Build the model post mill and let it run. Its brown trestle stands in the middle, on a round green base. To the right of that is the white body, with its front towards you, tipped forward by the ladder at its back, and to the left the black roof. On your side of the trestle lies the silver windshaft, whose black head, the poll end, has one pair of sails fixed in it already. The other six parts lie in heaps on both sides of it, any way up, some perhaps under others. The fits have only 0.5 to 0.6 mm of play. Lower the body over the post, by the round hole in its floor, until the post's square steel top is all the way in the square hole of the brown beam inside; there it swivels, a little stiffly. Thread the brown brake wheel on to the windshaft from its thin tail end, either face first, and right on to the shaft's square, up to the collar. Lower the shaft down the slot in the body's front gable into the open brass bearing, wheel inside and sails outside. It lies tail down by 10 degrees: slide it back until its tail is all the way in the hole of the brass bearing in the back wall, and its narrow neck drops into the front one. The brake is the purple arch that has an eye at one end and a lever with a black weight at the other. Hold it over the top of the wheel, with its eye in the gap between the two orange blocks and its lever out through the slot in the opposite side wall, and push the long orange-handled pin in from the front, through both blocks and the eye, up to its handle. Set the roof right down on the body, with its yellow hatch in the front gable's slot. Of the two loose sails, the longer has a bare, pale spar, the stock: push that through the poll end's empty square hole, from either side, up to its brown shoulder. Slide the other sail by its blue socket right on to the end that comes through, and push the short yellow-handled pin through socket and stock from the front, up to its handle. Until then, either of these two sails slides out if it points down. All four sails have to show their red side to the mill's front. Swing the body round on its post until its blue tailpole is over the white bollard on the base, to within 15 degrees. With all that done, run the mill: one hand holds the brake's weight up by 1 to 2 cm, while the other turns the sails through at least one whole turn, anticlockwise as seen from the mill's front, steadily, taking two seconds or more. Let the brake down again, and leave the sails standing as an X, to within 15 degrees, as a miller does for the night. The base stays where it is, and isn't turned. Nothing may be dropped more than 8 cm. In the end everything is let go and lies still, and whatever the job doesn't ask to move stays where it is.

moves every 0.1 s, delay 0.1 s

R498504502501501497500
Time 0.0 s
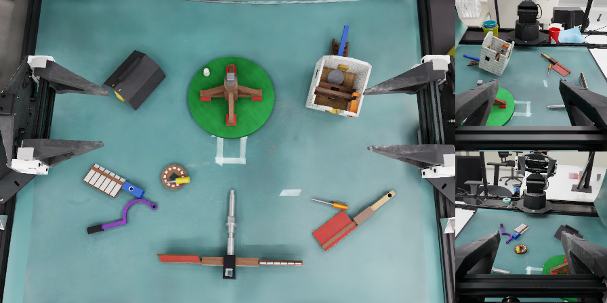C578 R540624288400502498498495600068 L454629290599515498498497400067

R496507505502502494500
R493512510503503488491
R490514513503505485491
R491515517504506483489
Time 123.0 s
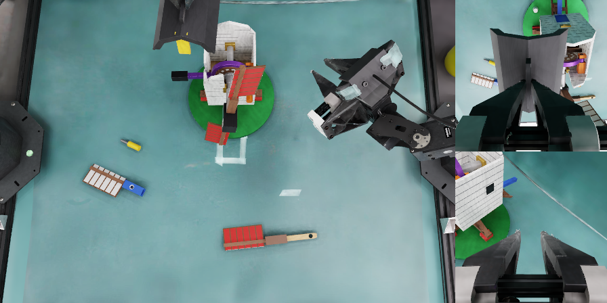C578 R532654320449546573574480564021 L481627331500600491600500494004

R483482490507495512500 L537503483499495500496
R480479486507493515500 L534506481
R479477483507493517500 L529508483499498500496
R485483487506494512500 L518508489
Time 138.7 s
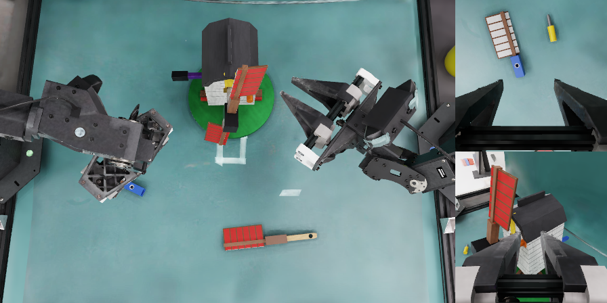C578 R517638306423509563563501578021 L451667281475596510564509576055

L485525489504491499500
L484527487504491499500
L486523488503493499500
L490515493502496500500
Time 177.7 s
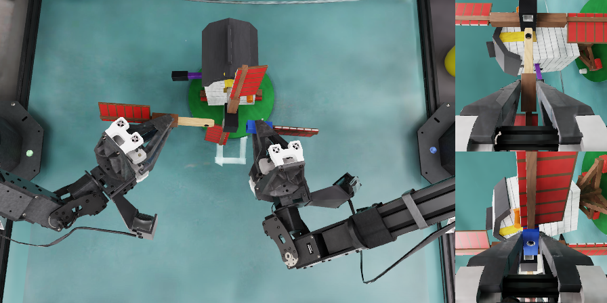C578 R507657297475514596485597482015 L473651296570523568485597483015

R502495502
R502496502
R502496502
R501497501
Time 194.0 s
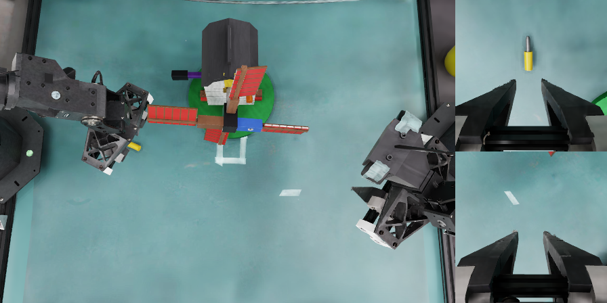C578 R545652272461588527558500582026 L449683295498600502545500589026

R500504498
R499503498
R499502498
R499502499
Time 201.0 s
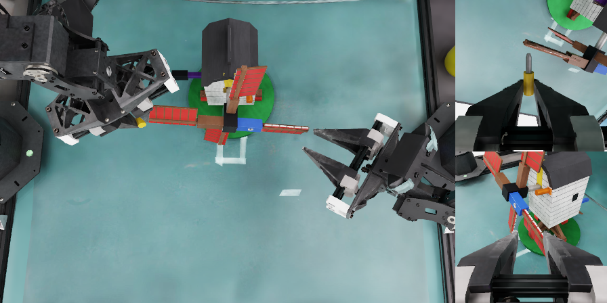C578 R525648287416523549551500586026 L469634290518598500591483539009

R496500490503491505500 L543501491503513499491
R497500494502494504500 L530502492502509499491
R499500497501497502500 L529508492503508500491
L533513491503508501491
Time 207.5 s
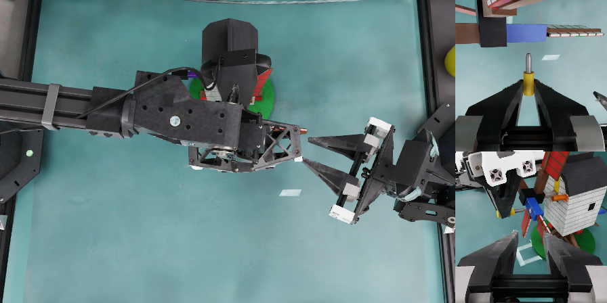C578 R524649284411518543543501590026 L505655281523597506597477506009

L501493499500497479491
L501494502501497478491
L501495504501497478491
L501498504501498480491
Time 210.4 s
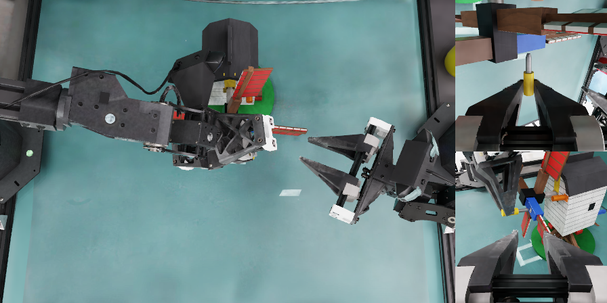C578 R524649284411518543543501590026 L505655283553585505584447509009

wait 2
L499500500
L499500501
hold
L499500502
L499501504
L499501505
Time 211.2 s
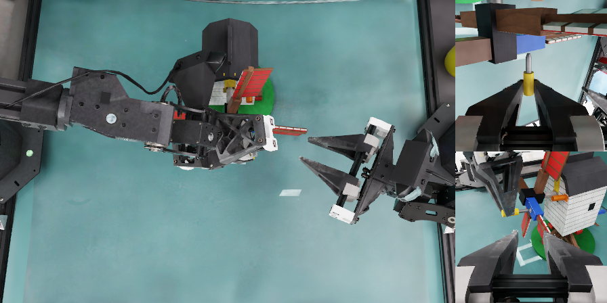C578 R524649284411518543543501590026 L505655284553585505584447509009

L499501506
L499502505
L498501504
L498501505
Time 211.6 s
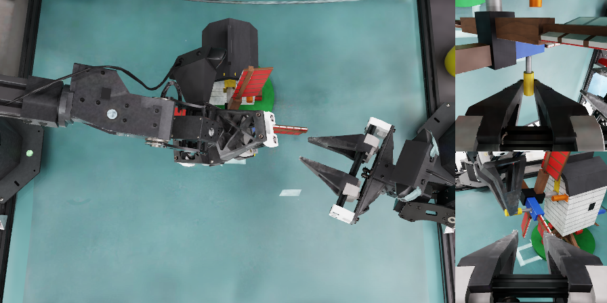C578 R524649284411518543543501590026 L505655285553585505584447509009

L498502505
L498502504
L498503503
L498502501
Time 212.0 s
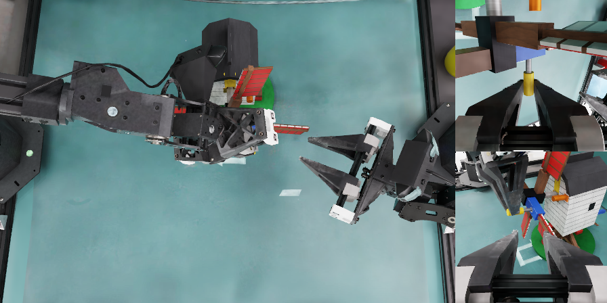C578 R524649284411518543543501590026 L505655285553585505584447509009

L497503501
L498501502
L499500501
hold
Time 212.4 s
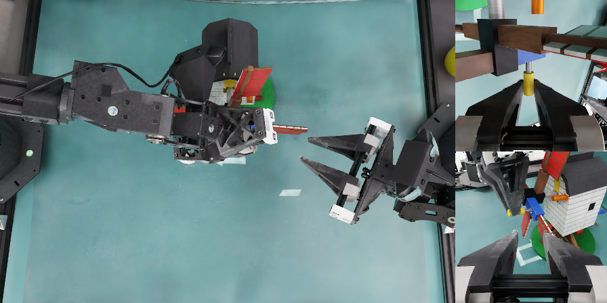C578 R524649284411518543543501590026 L505656286553585505584447509009

hold
hold
L500499499500501500509
L499499500
L499499501
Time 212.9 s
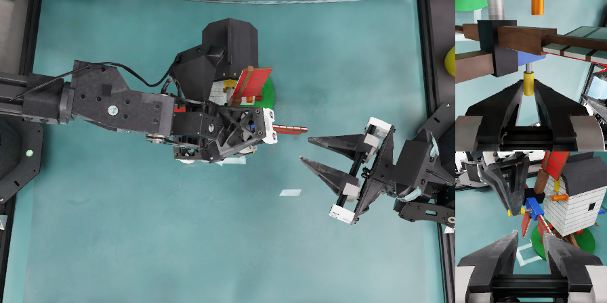C578 R524649284411518543543501590026 L505656286552585505585447509009

L500499503
L500500505
L500500506
L500500508
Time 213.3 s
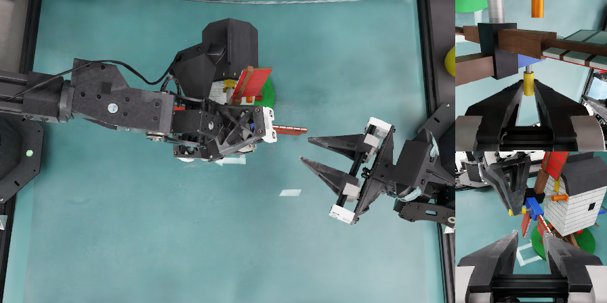C578 R524649284411518543543501590026 L505656287552585504585447509009

L500500508
L500500508
L500501507
L500499504
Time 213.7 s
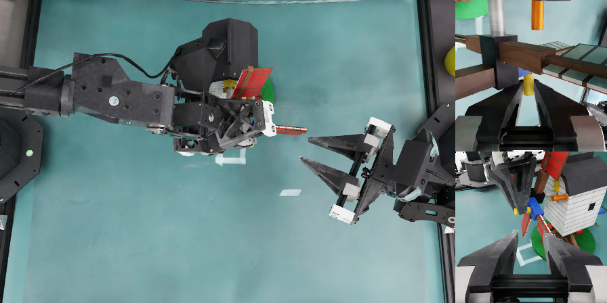C578 R524649284411518543543501590026 L505656289552585504585447508009

L500500504
L500500504
L500500504
L500500504
L500500504
L500500504
L500500503
L500501503
L500501503
L500501502
L500501502
L500501502
L500500502
L500500502
L500500502
L500501502
L500500502
hold
L500501502
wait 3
L500500502
hold
L500500501500500500490
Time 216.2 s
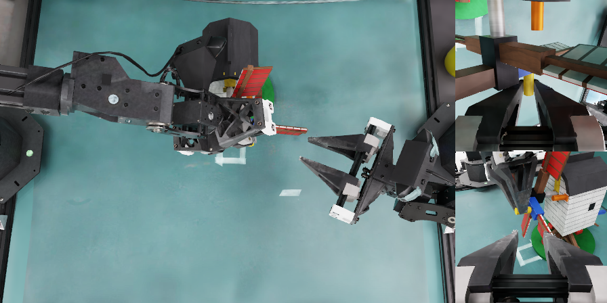C578 R524649284411518543543501590026 L505656289553585504585447508009

L500500500
L500500500500500500514
L500500500500500500513
L500500500500500500510
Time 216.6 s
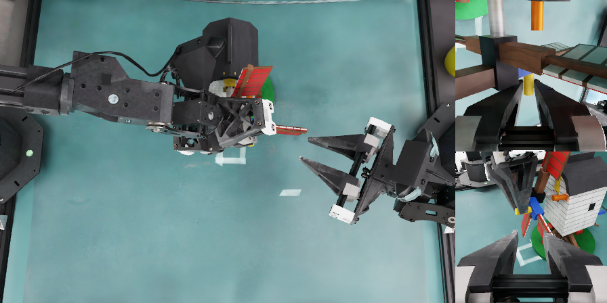C578 R524649284411518543543501590026 L505656289553585504584447509020

hold
hold
hold
R497496503501505500494
R494491506501510501494
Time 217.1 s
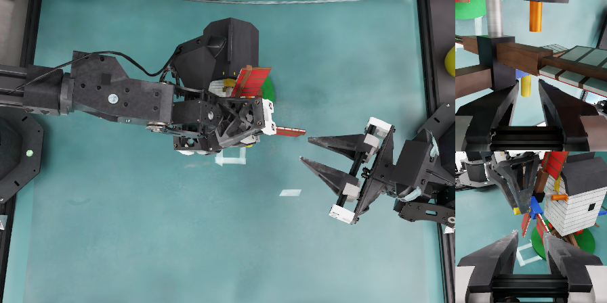C578 R524649285412518544545501589025 L505656289553585504584447509020

R492486509501516502485 L496493499
R492484510500520502488 L491487498
R495486509500521500484 L488476498
R497488507499519499490 L487466497500500497500
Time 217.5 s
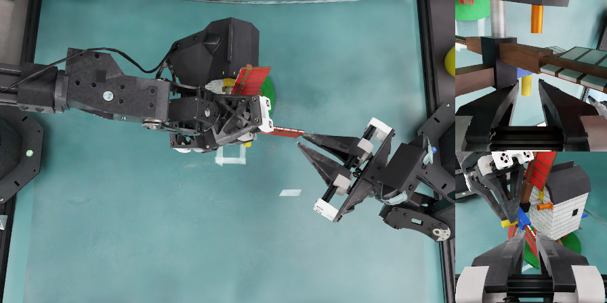C578 R522644288423516562563500578001 L502653291552585505585448509020

R498493504499512499500 L491459497500501494500
R498496501499505500500 L495455497501501492500
R499497500 L498467493500502494500
R499498499 L500465494500502493500
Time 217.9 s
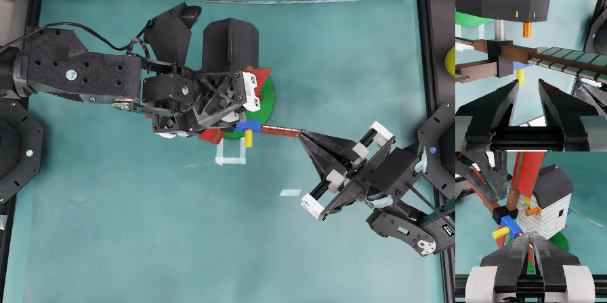C578 R522643289430518569570500571000 L499642294556583507582444510020

R499498500 L499460495501502492500
R498498499 L499453497501501490500
R499498500 L499452503502501491500
L499455508503500493500
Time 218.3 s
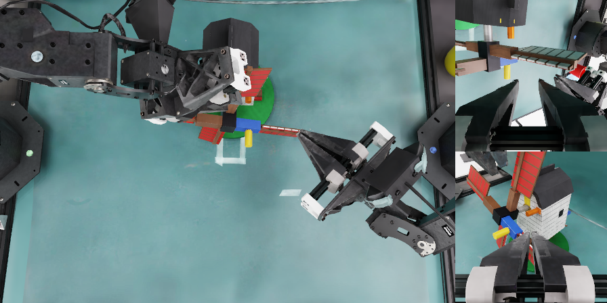C578 R521643289430518569570500571000 L498632297561579510578438510020

L500458511503500494500
L502470517503500498500
L504480524504499502500
L505488526504499504500
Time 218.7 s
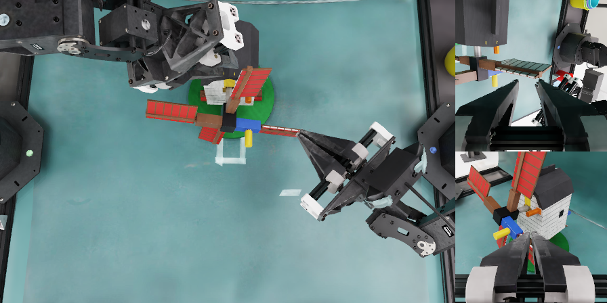C578 R521642289430518569570500571000 L496620308562577517576436510020

L507499526503499506505
L508506526503500508505
L508509527502500509500
L508506514501501506500
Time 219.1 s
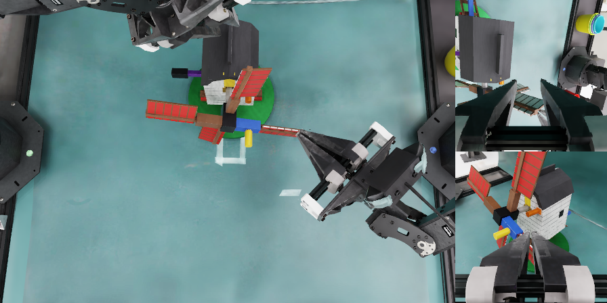C578 R521642289430518569570500571000 L496621321554581522581443510025

L508509512500501506500
L508512514500502507500
L508516522500502509500
L508511514500502506500
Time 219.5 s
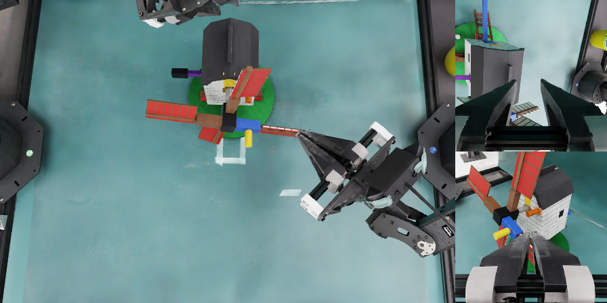C578 R521642289430518569570500571000 L496626333543587524588453510025

L508514510499503506500
L509519510499504508500
L509525516498504510500
L508516509498503506500
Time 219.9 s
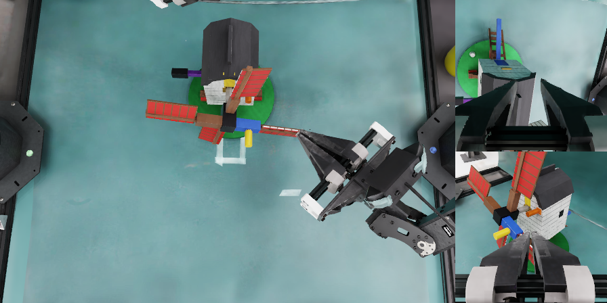C578 R521642289430518569570500571000 L495634341533591523593464510025

L509517506498503506500
L510524505497505507500
L509530509496505509500
L509520503497504506500
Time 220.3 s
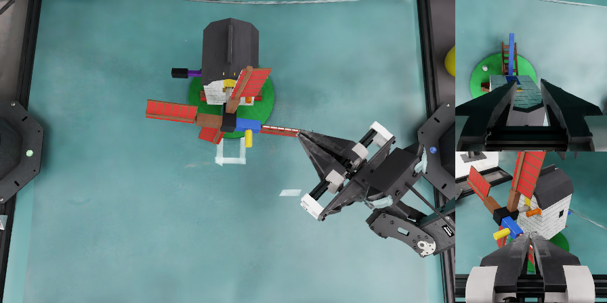C578 R521642289430518569570500571000 L495643348523595520596475508025

L508521501496504505500
L509526500495505506500
L509533502494505508500
L509522499495504505500
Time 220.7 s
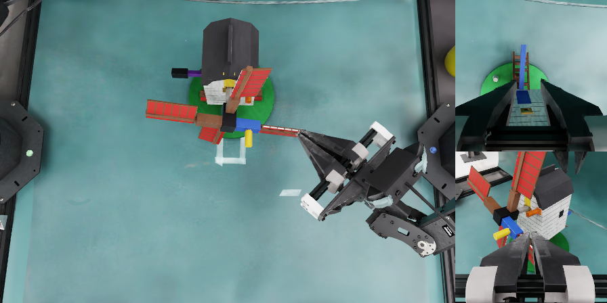C578 R521642289430517569570500571000 L494653353514598514599485507025

L509523495495504504500
L510525492495505504500
L510529492494505505500
L511524491495504503500
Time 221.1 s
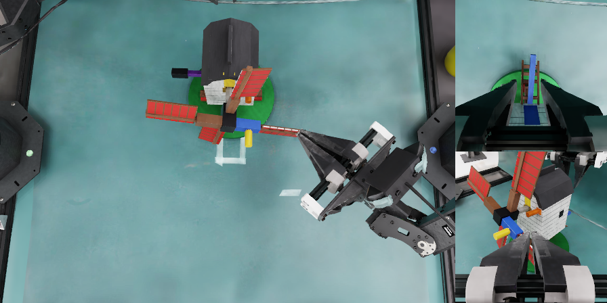C578 R521642289430517569570500571000 L494664355506599508600494504025

L511512490497503501500
L511508489498503500500
L511508489498503500500
L511509488497503500500
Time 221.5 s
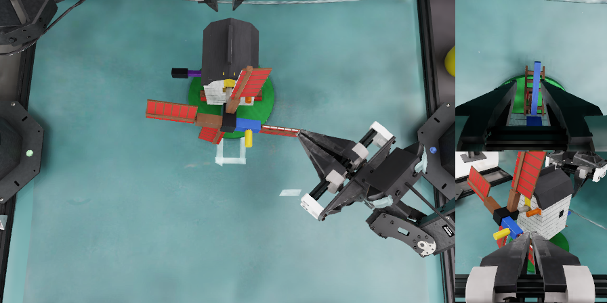C578 R521642289430517569570500571000 L494670356502600505600497503025

L510507488497503500500
L510506488498503500500
L511505488498503500500
L511504488499503499500
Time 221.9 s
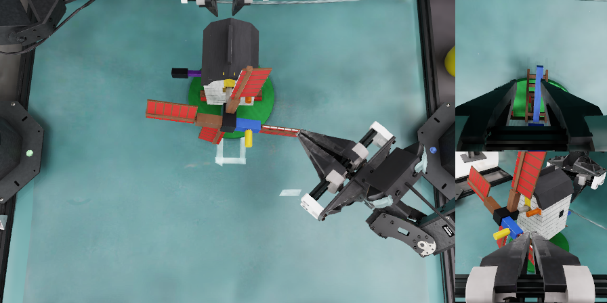C578 R521642289430517569570500571000 L494673356500600502600500502025

L511504488499503499500
L511502488499503499500
L510502488
L511498488
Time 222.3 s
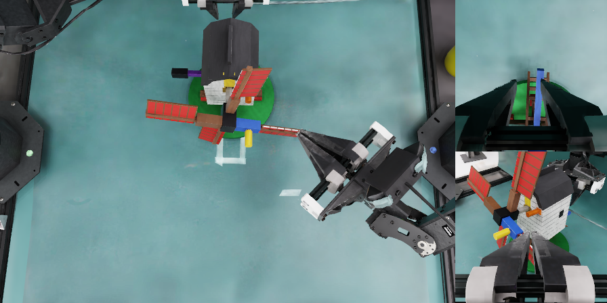C578 R521642289430517569570500571000 L493676356499600501600501501025

L511496488
L511496488
L510496489
L508497490
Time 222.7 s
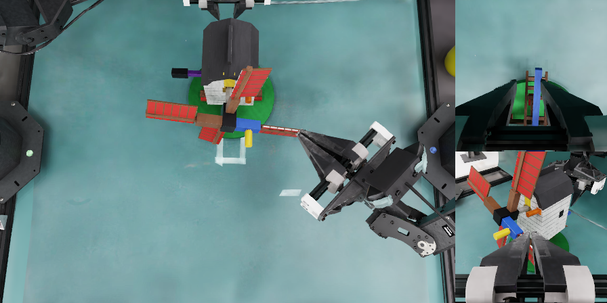C578 R521642289430517569570500571000 L495675355500600501600500501025

L505500493
L502500497
hold
hold
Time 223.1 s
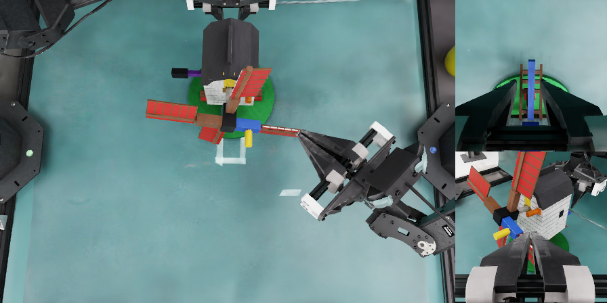C578 R521642289430517569570500571000 L496675353501600501600499499025

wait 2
L501509500
L501515499
L500518498500501501500
L498518498
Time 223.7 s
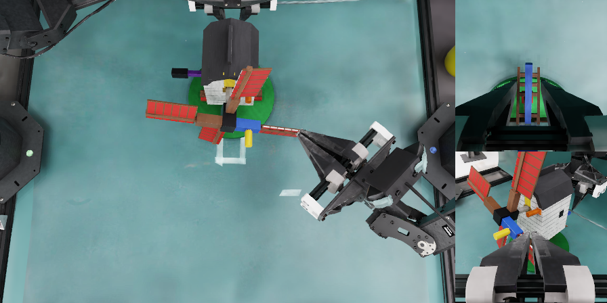C578 R521642289430517569570500571000 L497677353502600501600498500025

L498516497
L498515497
L498514497499502501500
L498513496
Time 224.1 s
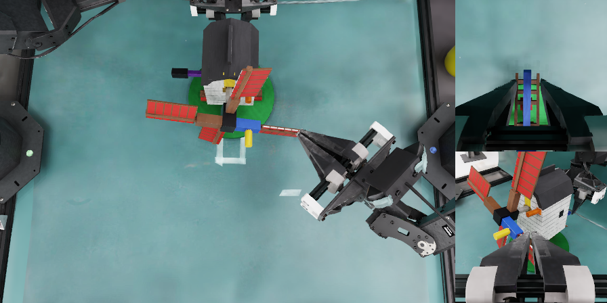C578 R521642289430517569570500571000 L498681353502600501600498500025

L498513496
L498511496
L497509496
L497507496
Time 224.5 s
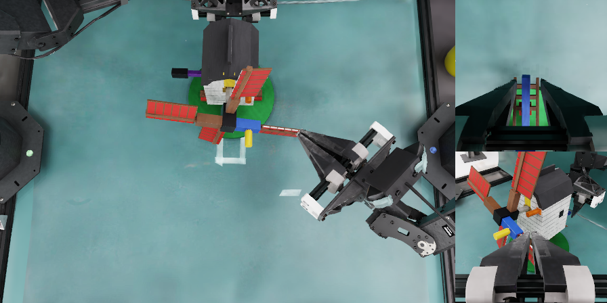C578 R521642289430517569570500571000 L498683353502600501600498499025

L497506496
L497505496500502502500
L497505496
L497505496
L498503498
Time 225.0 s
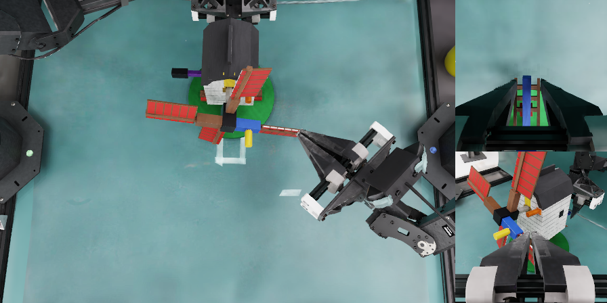C578 R521642289430517569570500571000 L497684353501600501600499498025

L499501499
hold
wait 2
L495500500499496500494
L491499500499492500494
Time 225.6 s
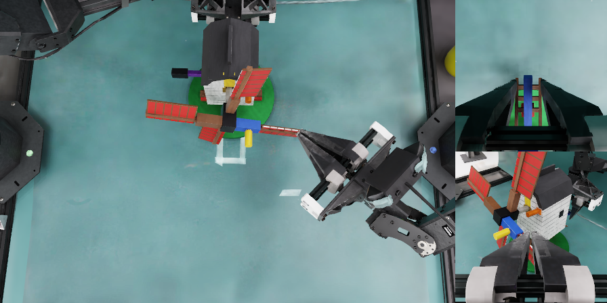C578 R521642289430517569570500571000 L497685352500600501600500498023

L485497501500485499492
L481492502501480498495
L478489502501478498500
L476489502501477498500
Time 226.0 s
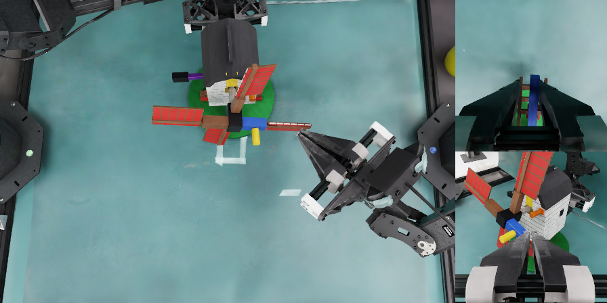C578 R521642289430517569570500571000 L491687350498600500598502518016

L476489500501477498500
L476490499501476498500
L477490497501476498500
L478491496501478498500
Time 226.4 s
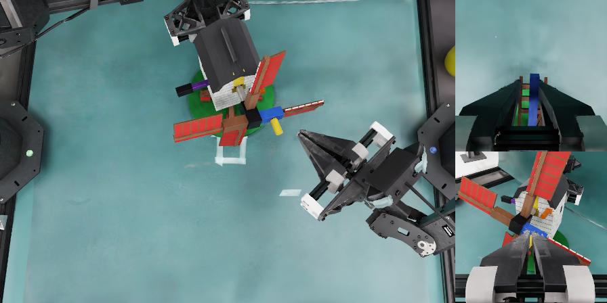C578 R521642289430517569570500571000 L483687347499600500590501544016

L485491499501485498500
L487492499501487498500
L487493498500487499500
L488493497500487499500
